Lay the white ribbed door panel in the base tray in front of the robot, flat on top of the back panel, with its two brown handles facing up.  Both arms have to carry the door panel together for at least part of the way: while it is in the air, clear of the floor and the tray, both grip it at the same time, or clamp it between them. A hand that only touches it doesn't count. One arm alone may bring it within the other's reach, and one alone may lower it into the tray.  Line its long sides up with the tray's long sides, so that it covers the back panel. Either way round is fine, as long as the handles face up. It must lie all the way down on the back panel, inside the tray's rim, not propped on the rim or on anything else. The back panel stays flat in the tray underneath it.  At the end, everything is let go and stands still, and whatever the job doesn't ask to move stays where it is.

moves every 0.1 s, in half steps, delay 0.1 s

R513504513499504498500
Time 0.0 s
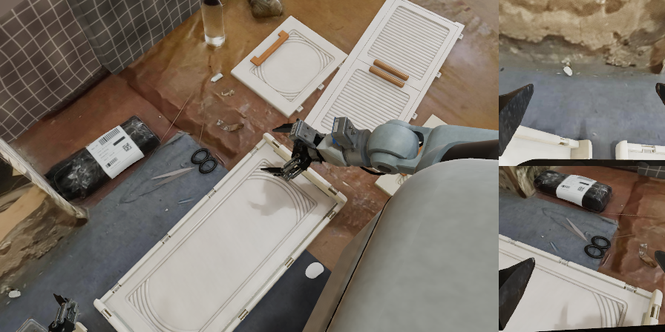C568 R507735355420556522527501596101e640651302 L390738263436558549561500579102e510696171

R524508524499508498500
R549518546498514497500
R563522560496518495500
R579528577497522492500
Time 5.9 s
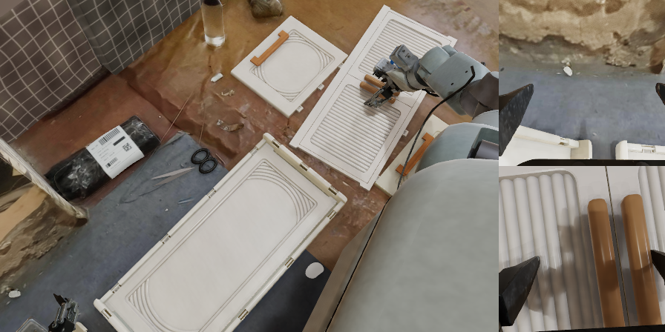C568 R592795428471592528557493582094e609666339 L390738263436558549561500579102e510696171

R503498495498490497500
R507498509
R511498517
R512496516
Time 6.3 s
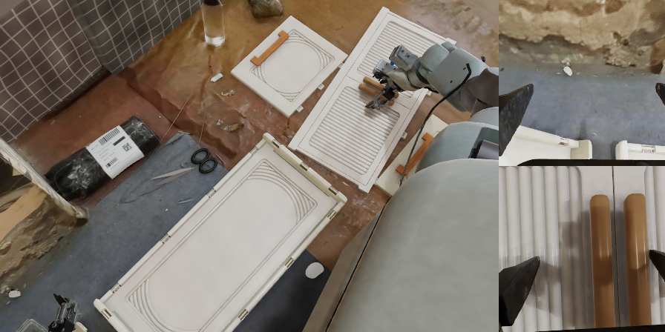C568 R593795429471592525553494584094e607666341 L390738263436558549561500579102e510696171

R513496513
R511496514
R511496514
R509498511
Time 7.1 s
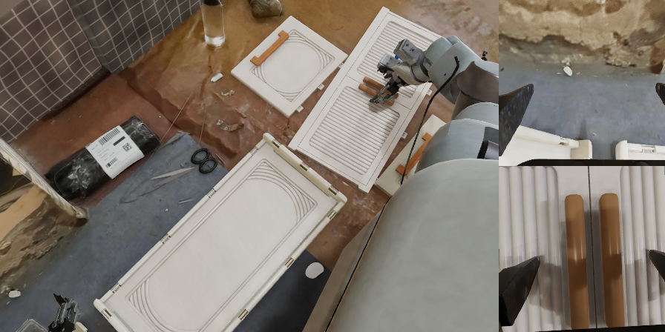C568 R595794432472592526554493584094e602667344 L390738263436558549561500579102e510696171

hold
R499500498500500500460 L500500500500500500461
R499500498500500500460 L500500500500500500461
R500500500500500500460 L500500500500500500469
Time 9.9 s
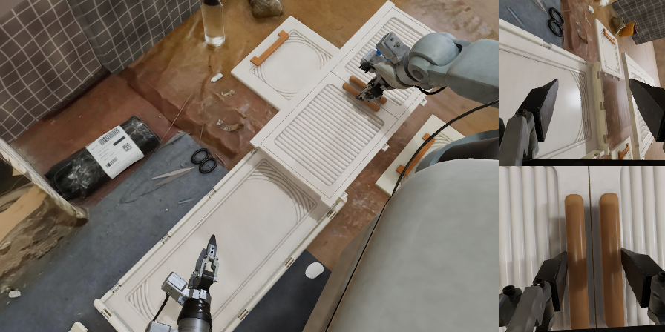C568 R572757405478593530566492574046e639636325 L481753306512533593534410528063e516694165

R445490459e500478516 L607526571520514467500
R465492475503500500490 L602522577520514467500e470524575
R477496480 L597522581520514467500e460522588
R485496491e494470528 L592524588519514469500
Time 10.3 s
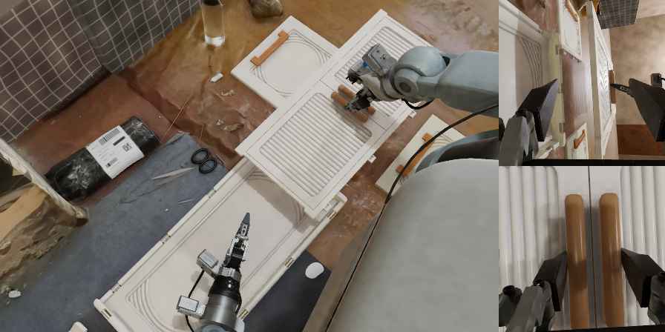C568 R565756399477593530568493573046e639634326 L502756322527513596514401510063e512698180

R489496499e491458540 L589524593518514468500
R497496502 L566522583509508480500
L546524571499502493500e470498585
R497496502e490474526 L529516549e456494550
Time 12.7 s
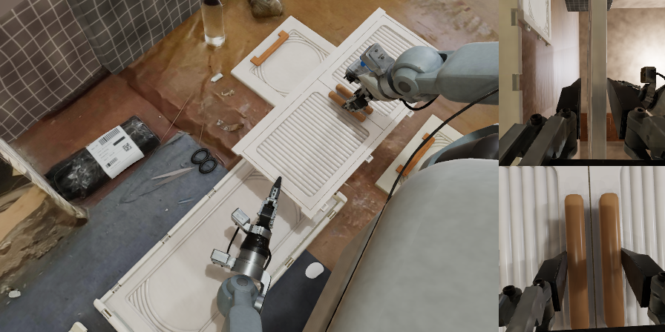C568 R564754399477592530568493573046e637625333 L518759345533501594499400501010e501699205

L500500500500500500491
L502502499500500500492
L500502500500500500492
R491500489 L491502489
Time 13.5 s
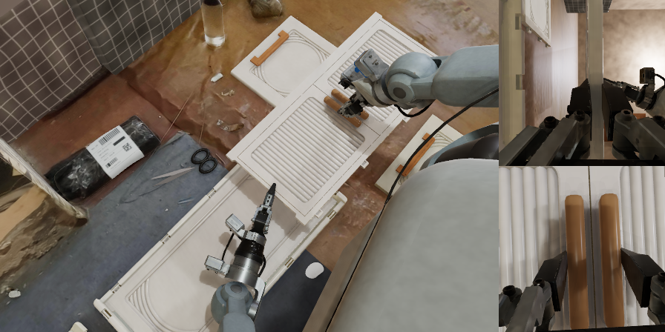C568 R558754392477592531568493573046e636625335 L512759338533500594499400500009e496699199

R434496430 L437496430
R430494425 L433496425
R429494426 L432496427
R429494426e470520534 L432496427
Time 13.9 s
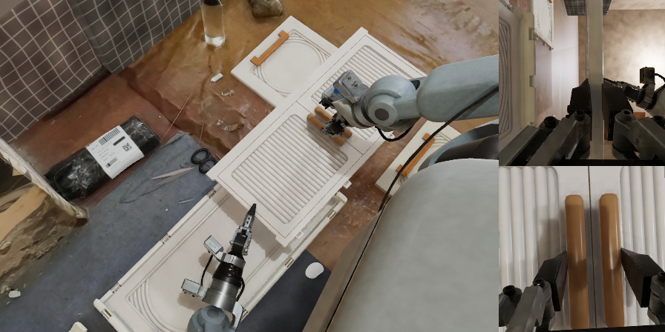C568 R545753378477592531568493573046e632627339 L500758324533500594499400501009e489697187

R428494429e466524535 L430496428
R437494440 L440496438
R446496448 L451498447
R464496465 L464500465
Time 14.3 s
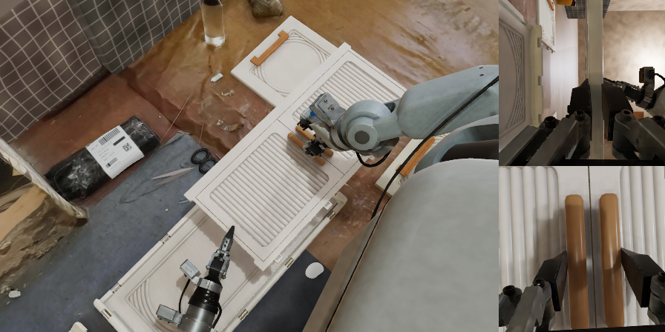C568 R533753365477592531568493573046e628632343 L488757311533500594499400500009e484694179

R476498476 L476500476
R487500487 L488502489
R493500495 L495502494e488494497
Re495496507 Le490496500
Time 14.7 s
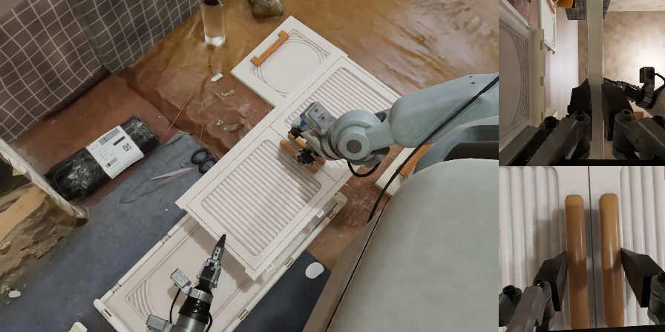C568 R531752362477592531568493573046e626636343 L485757309533500594499400500009e482693177

Re495496507
hold
hold
hold
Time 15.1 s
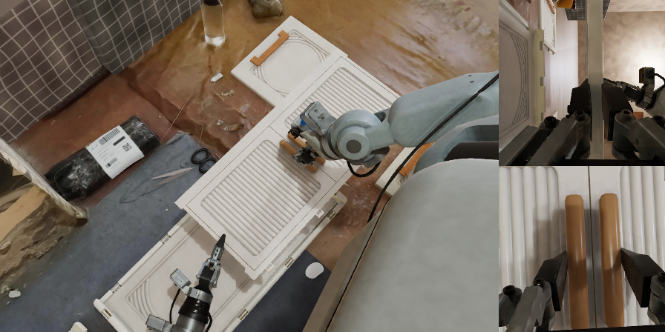C568 R530752362477592531568493573046e626636344 L485757308533500594499400500009e481692177

L499502498500502500532
L500502500500502500532
L500498500500500500526
L504494502502500499509
L504494502
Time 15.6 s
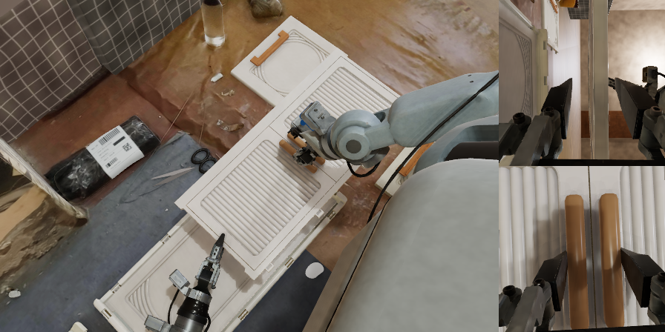C568 R530752362477592531568493573046e626636344 L485758308534501594500400501039e481692177

L502494503
L502494503
L502494503
L494494492
L484496482
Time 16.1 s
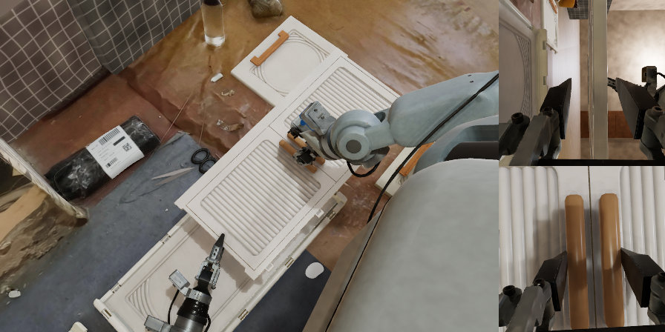C568 R530752362477592531568493573046e626636344 L484757308534500594499400501039e480692176

L467494465
L454490455
L446468458493486501500
L443446466484472500500
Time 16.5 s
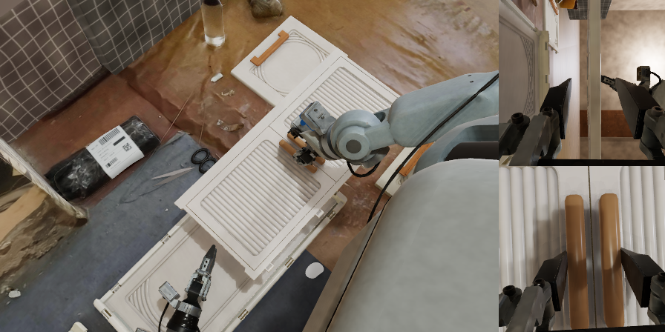C568 R530752362477592531568493573046e626636344 L475757299529505595500400505039e479688168

R491510489e492512503 L445430469483466495500
R483520478e489532499 L435428475483464495500e517452405
R466532460 L418440481482464496500e510458426
R453538448 L415452483480466498500
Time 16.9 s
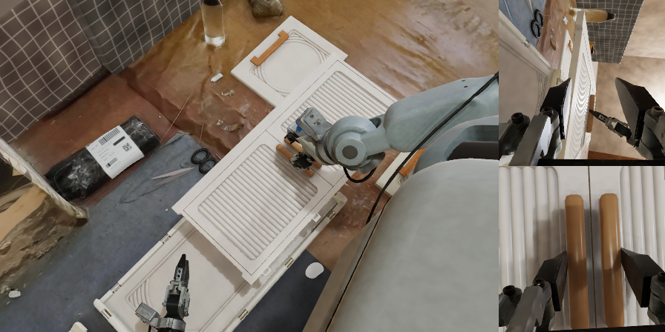C568 R527756358477592531567492573046e623644342 L459748292504520598494402520039e482681150

R436542426 L412460488480464498500
R428542419 L409468488480464498500
R422542411e445604459 L407474492481464495500
R423540413e437592463 L403478493479462496500
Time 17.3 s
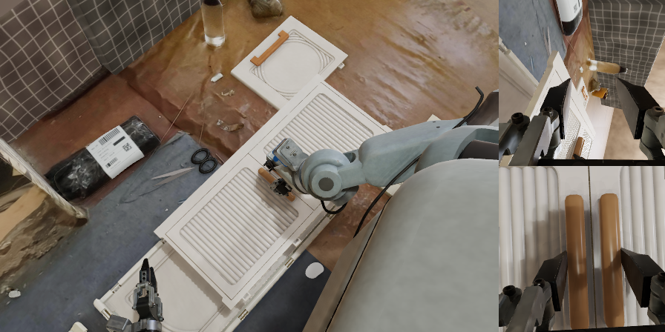C568 R514764343477592531568493573046e616664332 L440744288479537591484407534039e484677144

R422536414 L401482494480462498500
R423536413498498501490 L403482497480464498500e511528530
R425536412 L413486500483468498500e507530535
R428538412 L426484503489472499500
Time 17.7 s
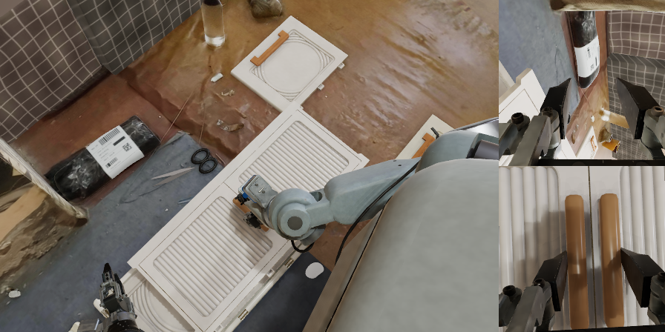C568 R498770326476592531567493574046e603681323 L421743285458551575472414543039e484680147

R435536421e428552460 L450490504492482499500
R445532434e435540470 L467490506494490499500
R458526454 L482492504
R468524459 L494494505
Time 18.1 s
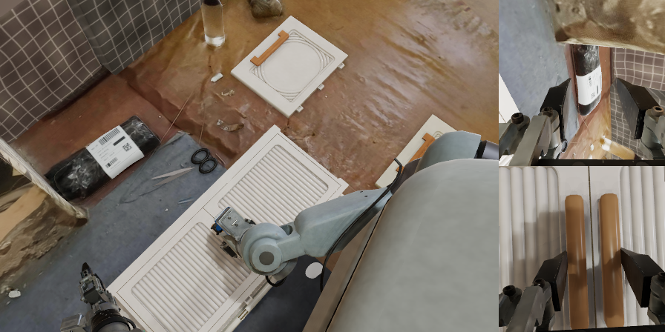C568 R486776312475592530567494574046e591690316 L413743285452555568468417545039e483683152

R481518476
R489514483
R495506494
R499504496
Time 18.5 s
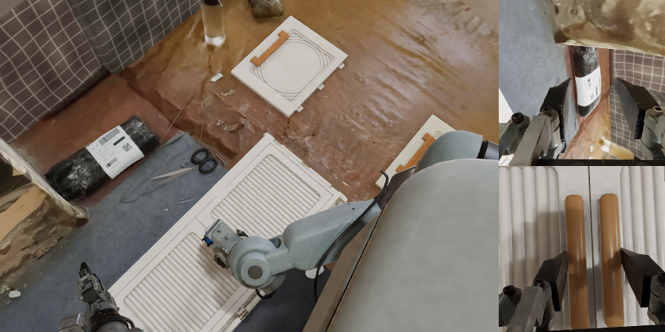C568 R483779308476592530567493574046e587693312 L413743285452555568468417545039e483683152

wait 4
R502504499
R502508499
R502512499
R502514499
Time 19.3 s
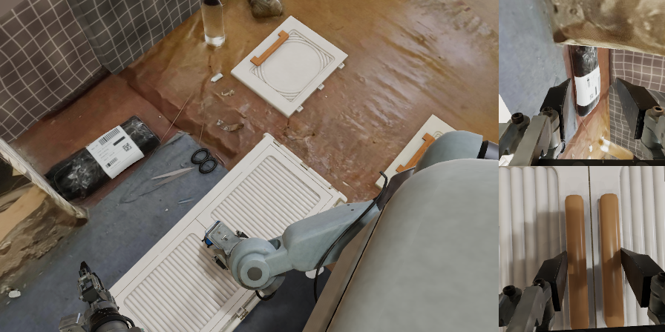C568 R484780308476592530567493574046e587693312 L413742285452555568468417545039e483683152

R502516499
R500520500e495498509
R502524499e495498509
R503524500
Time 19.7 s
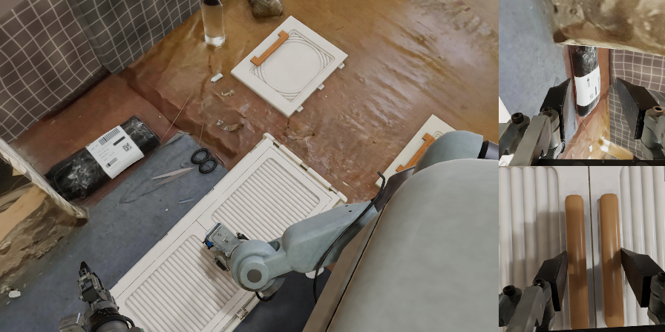C568 R483784308476592530567494574046e586693312 L413742285452555568468416545039e483683152

R504516502
R503514500
R502514499
R503516498
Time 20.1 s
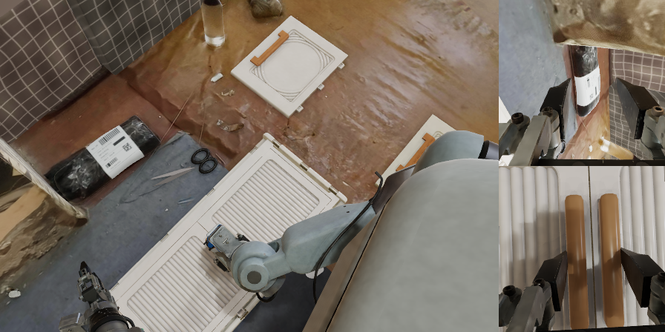C568 R484787308476592530567493574046e585693313 L413742285452555568468416545039e483683152

R502510499
R500510497
R499514498
R502512499
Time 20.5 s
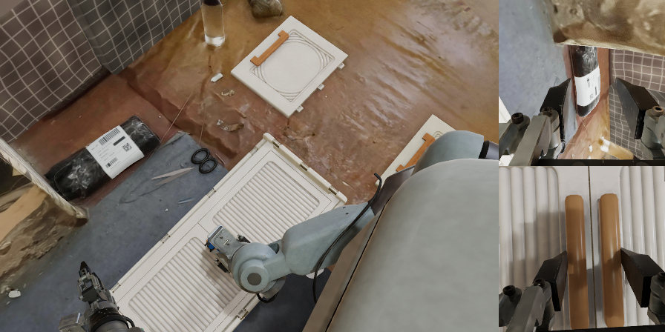C568 R484789308476592530567493574046e585693312 L413742285452555568468416545039e483683152

R503506500
hold
hold
hold
R500502500500498500530
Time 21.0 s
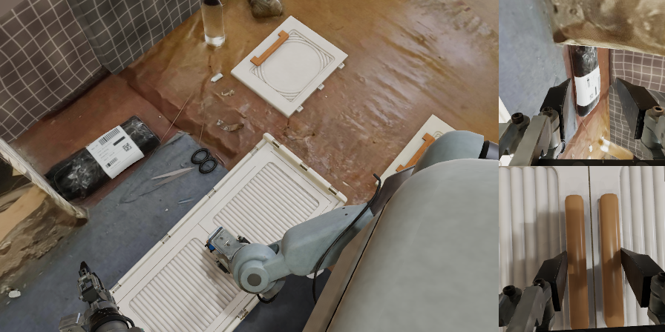C568 R484790308476592530567493574046e585694312 L413742285452555568468416545039e483683152

R500500500500498500530
R501500502500500500527
R504502499499500498511
R504502499
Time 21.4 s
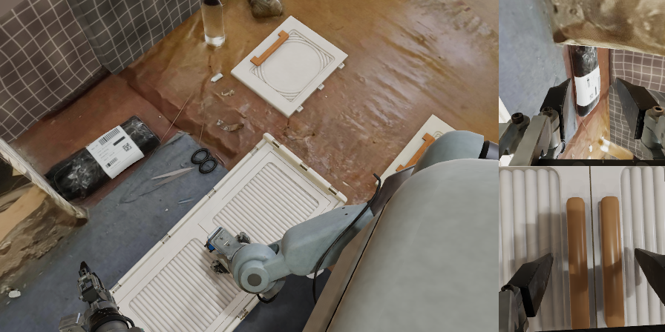C568 R484790308475592530567494574074e585693313 L413742285452555568468416545039e483683152

R504502499
R503502500
R503502500
R504478502
R505454503
R512418511
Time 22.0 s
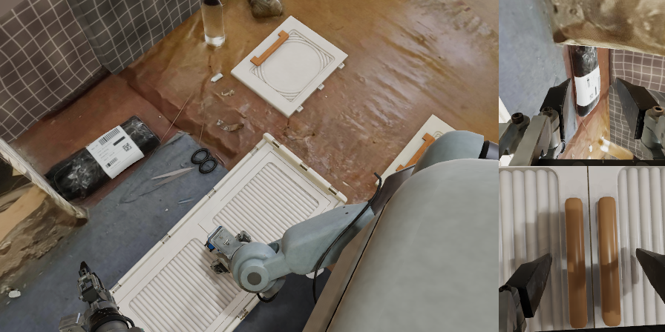C568 R484785308476592530567493574075e587693314 L413742285452555568468416545039e483683152

R519394518
R521408524
R520434522
R516470513
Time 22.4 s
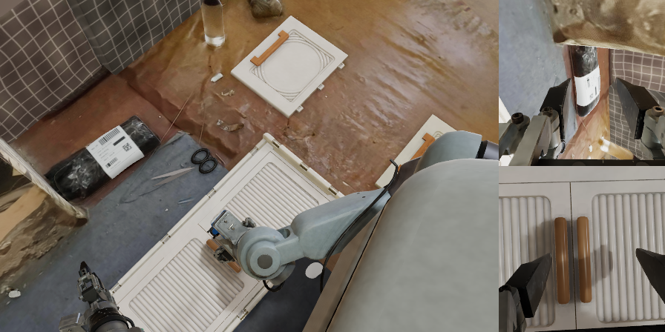C568 R488769313476592530567493574075e592690317 L413742285452555568468416545039e483683152

R505490503
R503502498
R503502498
R503502498
R503502498
R503502498
R503502498
R503502498
hold
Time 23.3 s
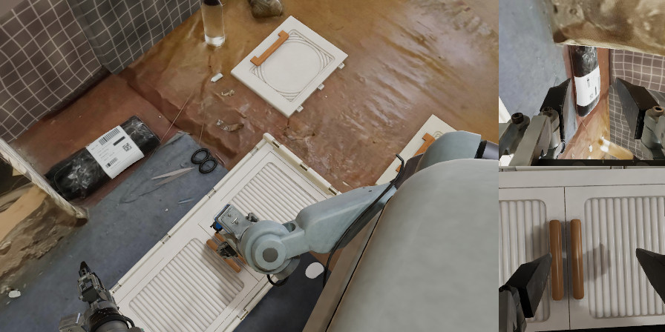C568 R489767313476592530567494574075e593689318 L413742285452555568468416545039e483683152

hold
hold
hold
hold
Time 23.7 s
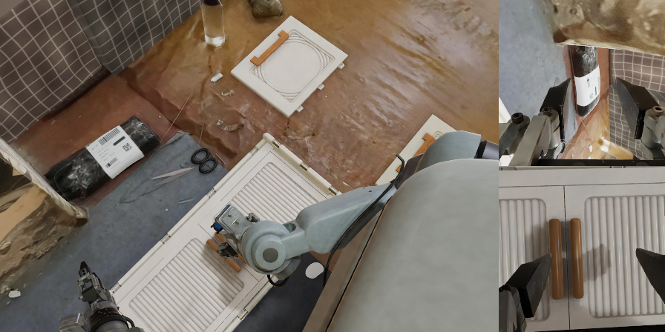C568 R489767313476592530567494574075e594689318 L413742285452555568468416545039e483683152

hold
hold
hold
hold
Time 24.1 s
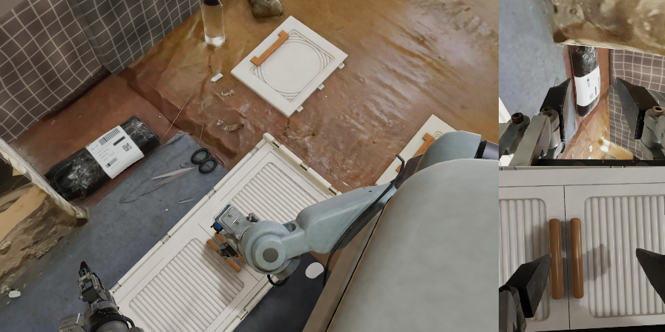C568 R489767313476592530567494574075e594689318 L413742285452555568468416545039e483683152

hold
hold
hold
hold
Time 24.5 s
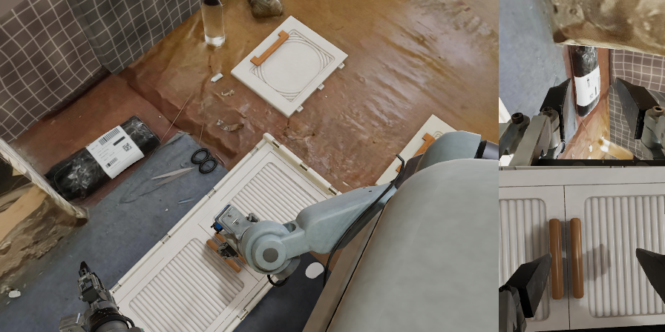C568 R489767313476592530567494574075e594689318 L413742285452555568468416545039e483683152

done
